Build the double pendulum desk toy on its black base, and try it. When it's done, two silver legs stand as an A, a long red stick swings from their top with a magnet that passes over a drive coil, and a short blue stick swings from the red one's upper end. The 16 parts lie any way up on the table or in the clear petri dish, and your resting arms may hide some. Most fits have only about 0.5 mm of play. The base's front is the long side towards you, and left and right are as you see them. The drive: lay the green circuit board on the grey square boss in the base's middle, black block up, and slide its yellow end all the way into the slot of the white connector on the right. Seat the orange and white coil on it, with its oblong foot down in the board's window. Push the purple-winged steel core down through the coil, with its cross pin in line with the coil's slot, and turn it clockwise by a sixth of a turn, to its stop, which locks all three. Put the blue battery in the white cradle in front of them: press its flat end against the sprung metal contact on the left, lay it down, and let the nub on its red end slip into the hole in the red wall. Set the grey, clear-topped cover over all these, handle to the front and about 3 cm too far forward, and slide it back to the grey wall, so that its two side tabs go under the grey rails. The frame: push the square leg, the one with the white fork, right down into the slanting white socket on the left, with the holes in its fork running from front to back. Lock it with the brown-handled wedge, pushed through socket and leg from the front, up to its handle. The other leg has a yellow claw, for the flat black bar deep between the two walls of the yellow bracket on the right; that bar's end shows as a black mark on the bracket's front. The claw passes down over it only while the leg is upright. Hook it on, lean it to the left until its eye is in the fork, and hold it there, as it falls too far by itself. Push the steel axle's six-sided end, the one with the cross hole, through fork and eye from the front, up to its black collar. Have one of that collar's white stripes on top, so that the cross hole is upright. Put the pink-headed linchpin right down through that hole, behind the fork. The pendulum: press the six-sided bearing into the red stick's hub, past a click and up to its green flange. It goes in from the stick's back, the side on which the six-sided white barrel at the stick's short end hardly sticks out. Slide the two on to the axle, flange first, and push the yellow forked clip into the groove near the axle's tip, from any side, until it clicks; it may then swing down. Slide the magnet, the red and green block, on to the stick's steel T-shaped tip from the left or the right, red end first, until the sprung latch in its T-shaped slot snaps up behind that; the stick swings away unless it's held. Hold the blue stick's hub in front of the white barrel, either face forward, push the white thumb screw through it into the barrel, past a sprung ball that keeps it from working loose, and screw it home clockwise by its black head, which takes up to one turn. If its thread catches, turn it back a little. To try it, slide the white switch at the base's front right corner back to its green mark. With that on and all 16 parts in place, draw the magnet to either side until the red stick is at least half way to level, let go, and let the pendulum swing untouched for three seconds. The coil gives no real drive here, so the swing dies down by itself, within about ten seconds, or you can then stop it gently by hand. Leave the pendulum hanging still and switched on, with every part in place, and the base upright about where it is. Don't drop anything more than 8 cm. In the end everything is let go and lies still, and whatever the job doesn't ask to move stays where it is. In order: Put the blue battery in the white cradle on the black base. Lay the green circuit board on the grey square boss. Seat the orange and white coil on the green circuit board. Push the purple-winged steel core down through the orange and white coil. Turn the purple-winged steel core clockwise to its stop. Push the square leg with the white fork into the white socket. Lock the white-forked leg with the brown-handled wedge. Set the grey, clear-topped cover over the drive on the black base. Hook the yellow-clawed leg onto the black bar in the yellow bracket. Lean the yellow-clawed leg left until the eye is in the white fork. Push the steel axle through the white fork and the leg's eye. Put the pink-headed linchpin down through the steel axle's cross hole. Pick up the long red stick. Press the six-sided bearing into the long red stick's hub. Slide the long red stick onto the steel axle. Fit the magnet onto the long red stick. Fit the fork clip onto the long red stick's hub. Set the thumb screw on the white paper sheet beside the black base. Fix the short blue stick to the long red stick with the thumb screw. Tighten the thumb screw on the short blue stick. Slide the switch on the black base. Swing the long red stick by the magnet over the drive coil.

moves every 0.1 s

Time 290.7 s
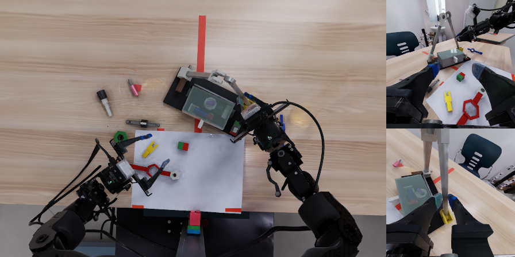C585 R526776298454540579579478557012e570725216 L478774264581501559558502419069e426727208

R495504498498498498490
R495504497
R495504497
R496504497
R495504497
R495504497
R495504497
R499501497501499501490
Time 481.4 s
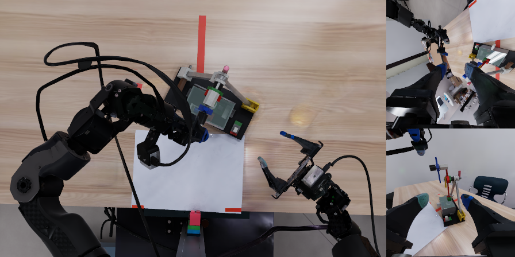C585 R539751266426486565566500575069e580719195 L501726269567570475439571535038e428697245

L498492488488501485500
L497494490487499486500
L497495492487498487500
L498496495487497487500
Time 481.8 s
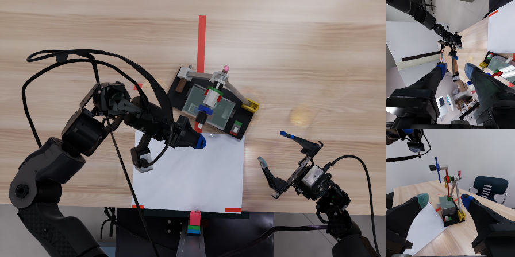C585 R539751266426486565566500575069e580719195 L501722264579549463456587521038e426701241

L498497496486496487500e495506493
L498499497486496487500e495505492
L497503497486495489500
L498502497485495489500
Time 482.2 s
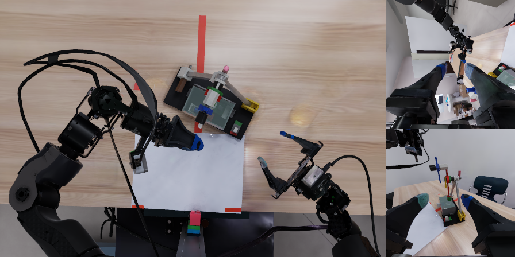C585 R539751266426486565566500575069e580719195 L501720262589522459476597498038e425705238

L498501498486495488500
L498499498486495487500
L498499497486495488500
L498500497486496488500
